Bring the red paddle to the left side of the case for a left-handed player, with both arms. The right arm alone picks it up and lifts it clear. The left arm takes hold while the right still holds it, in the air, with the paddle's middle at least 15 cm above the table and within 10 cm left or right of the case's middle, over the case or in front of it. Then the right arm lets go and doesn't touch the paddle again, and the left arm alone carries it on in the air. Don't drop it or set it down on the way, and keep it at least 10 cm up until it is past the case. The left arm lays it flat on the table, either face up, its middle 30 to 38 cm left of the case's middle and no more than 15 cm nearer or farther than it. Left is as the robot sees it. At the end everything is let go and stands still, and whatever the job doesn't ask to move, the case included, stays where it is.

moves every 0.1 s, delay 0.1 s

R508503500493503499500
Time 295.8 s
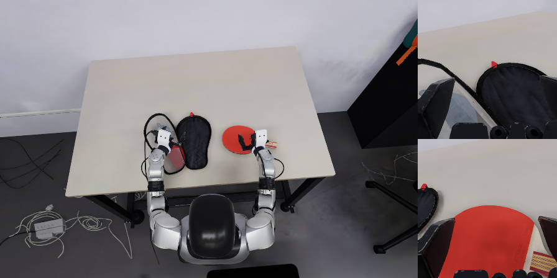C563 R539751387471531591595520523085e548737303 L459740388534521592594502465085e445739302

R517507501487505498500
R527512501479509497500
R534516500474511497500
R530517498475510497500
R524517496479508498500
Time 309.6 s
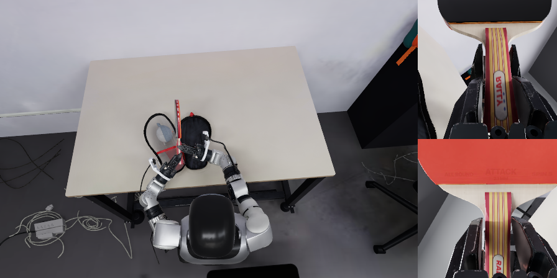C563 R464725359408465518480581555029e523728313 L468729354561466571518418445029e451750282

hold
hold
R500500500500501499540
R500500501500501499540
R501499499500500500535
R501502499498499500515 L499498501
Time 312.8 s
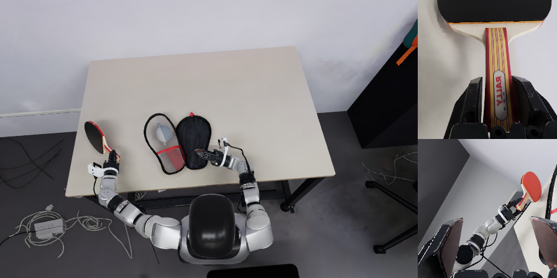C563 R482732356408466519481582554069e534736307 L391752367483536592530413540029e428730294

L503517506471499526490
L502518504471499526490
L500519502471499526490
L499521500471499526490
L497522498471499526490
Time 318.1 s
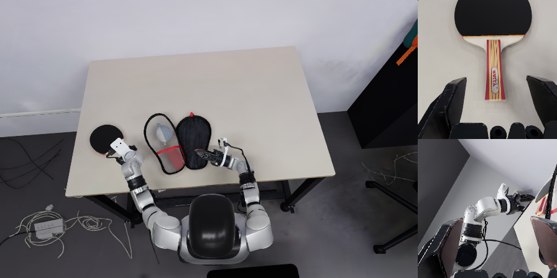C563 R482732356408466519481582554069e534736307 L399754366444568548566500575061e437730304

hold
hold
hold
hold
hold
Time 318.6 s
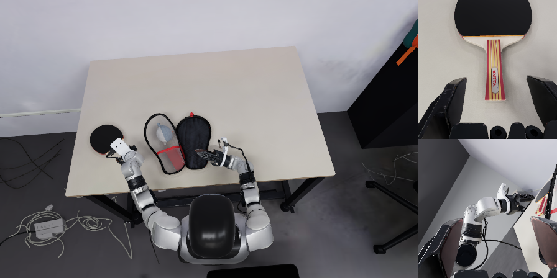C563 R482732356408466519481582554069e534736307 L399754366444568548566500575061e437730304

done
